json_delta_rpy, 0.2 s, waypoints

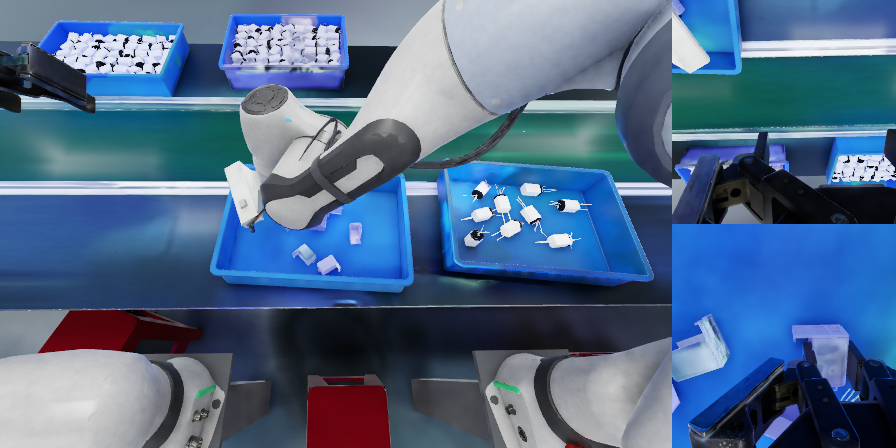R 379 146 28, 0 1 -100, 92 40 0, 27. L 344 399 387, 44 2 -90, -1 100 2, 88. Camera 35 52 655, 46 -2 -89, -1 -100 2

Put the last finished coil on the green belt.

{"right": {"position": {"x": 4.1, "y": 1.5, "z": -0.8}, "rotation": {"roll": -0.5, "pitch": -0.5, "yaw": 0.2}, "grip": 0.00}}
